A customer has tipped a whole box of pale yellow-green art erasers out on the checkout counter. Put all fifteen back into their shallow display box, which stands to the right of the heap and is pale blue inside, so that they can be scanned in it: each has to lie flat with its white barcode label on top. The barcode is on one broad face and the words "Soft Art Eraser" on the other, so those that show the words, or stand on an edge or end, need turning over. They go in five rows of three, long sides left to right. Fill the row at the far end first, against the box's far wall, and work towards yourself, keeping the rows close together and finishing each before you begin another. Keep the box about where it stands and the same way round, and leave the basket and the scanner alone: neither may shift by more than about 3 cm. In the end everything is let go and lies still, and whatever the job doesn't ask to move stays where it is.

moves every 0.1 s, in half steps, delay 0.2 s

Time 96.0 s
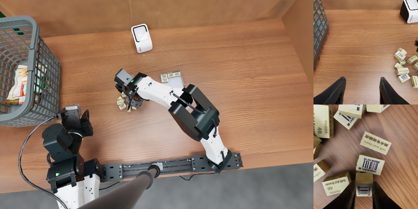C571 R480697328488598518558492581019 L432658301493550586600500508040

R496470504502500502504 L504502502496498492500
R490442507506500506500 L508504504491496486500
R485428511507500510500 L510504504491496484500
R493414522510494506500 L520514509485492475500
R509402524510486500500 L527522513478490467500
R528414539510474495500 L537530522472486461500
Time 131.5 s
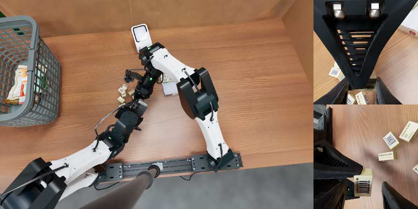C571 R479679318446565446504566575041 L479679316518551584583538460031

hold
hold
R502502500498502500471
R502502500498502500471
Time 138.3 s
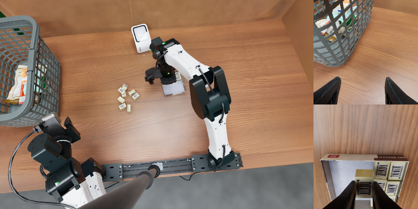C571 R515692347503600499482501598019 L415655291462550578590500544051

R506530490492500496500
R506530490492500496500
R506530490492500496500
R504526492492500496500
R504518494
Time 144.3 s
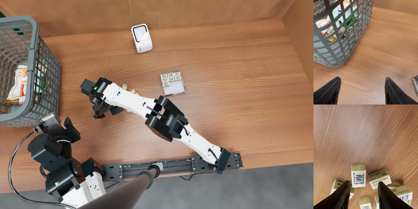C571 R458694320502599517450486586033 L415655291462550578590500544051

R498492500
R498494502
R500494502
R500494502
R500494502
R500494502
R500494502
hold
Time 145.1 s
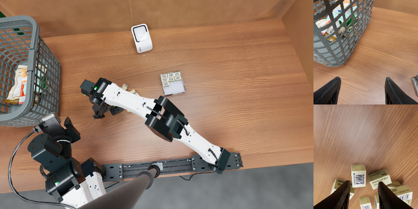C571 R458694319501599517450486586033 L415655291462550578590500544051

hold
hold
hold
R506502498490502494500
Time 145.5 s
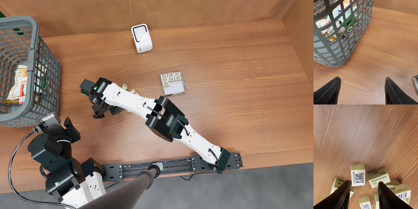C571 R457693320501598517450486586033 L415655291462550578590500544051

R510502495483504487500
R502512498481504489500
R500546498479504489500
R506566498481504489500
R504566502486502493500
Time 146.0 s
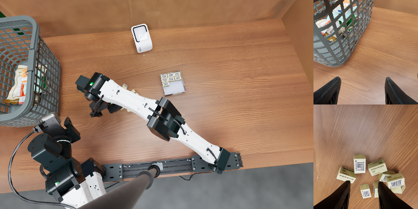C571 R458687318506599513450492586033 L415655291462550578590500544051

R504550502490502496500
R506542500490502496500
R506542498490502496500
R506542498490502496500
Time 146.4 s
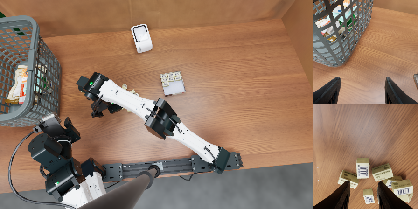C571 R458690319508599511450495587033 L415655291462550578590500544051

R506542498490502496500
R506542498490502496500
R506538500490502496500
R504528500494500498500
R500516500
R500508498
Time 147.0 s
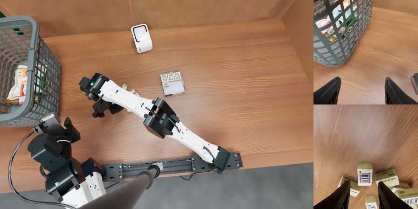C571 R459696319511599506452500588033 L415655291462550578590500544051

R504504498
R504498500
R502496500
R502488500
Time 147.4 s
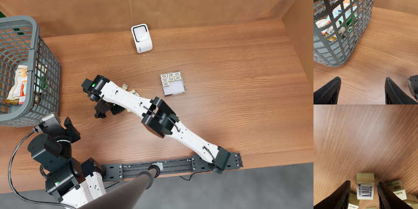C571 R459701318511599505451501587033 L415655291462550578590500544051

R504480502
R504480502
R504480502
R504480502
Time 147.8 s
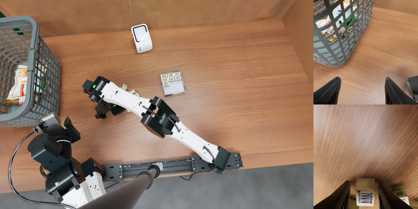C571 R459702318511599505451501587033 L415655291462550578590500544051

R502480502
R502480502
R500482502
R500482504
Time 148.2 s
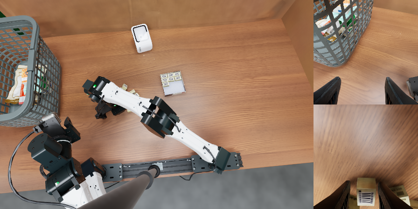C571 R460702318511599505451501587033 L415655291462550578590500544051

R498484504
R500490502
R498494502
hold
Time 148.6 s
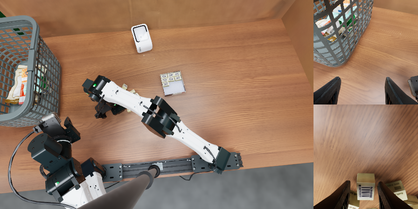C571 R460700318510599506451500587033 L415655291462550578590500544051

hold
hold
hold
hold
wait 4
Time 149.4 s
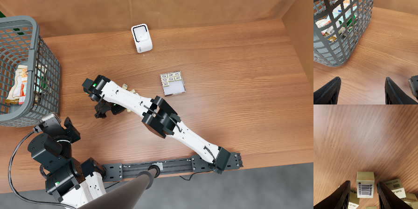C571 R459699319509599506451499587033 L415655291462550578590500544051

hold
R500504500
R500504498
R500504498
R502506498
R502506498
R504506496
R506506496
R506506496
R506506496
hold
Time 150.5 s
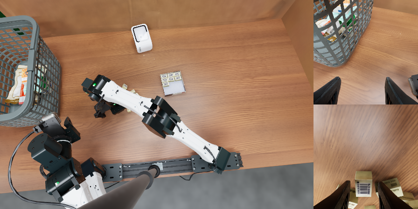C571 R460699319509599506451500587033 L415655291462550578590500544051

hold
hold
R498496502
R498494502
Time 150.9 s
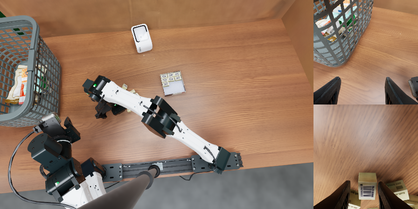C571 R460700318510599505451501587033 L415655291462550578590500544051

R498494500
R498494502
R498494502
R498496500
R498496500
R498496502
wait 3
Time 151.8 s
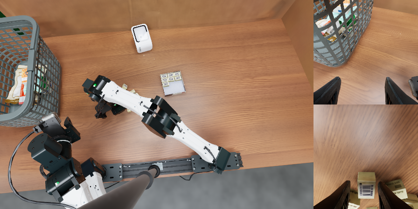C571 R460700318510599506451500587033 L415655291462550578590500544051

R500500500500500500480
R500500500500500500480
R500500500500500500489
R500502500500500500494
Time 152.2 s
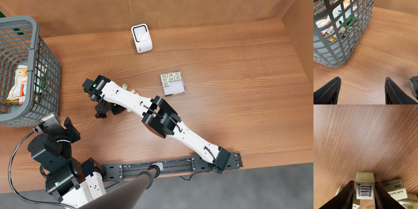C571 R460699318510599506451500587019 L415655291462550578590500544051

R500502500500500500494
R500502500500500498494
R500490500502500502504 L506504502499498488500
R498478500504500506500 L512506503499496476500
R500452504504500508500 L518510505498490462500
R501426512506500508500 L526512509498488454500
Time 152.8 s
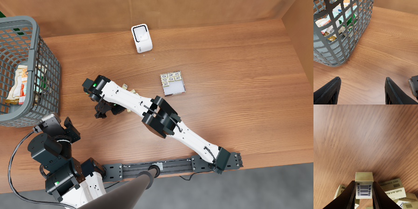C571 R460699319509599506451499587019 L415656291463553576589497546051

R529446519502502504500 L531512514498488450500
R555474531500504500500 L531512514498488452500
R565496527496504494500 L525508511500490462500
R575508530496506492500 L527508513500492464500
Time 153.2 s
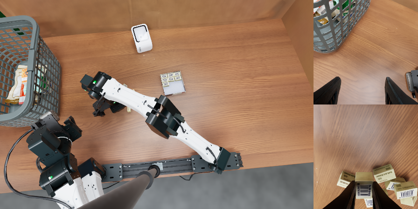C571 R462690320505600508452495587019 L418658292472563572583478551051

R577510530496508494500 L531508514500492464500
R585502530496510494500 L535510516498494462500
R586494536496512496500 L537512516496492462500
R586494538498512496500 L537512516494492462500
